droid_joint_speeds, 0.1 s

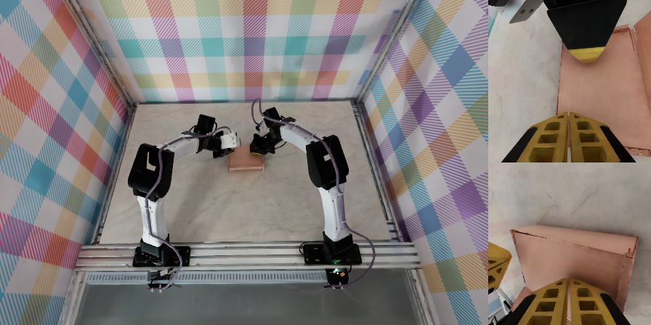R joints 24 127 96 -40 -30 27, 417 -32 53, 5 58 -82, 4 -82 -57, 0. L joints -20 116 77 -14 32 61, 431 53 72, 28 -66 -70, -95 -8 -30, 0. Camera -162 0 963, 50 0 -86, -1 -100 -1

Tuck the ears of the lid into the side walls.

[0.00, 0.00, 0.00, 0.00, 0.00, 0.00, 1.00, 0.00, 0.01, 0.02, -0.03, 0.01, 0.01, 1.00]
